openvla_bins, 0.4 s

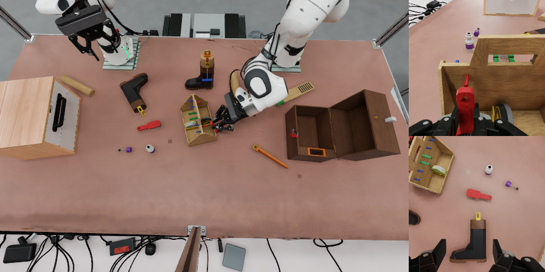R -355 -297 651, 10 49 87, -86 49 -17, 68. L 46 -54 870, -76 38 52, -24 -92 33, 22. Camera 936, 0 -32 -95

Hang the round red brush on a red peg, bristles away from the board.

128 128 128 128 128 128 197 128 129 128 129 129 128 1
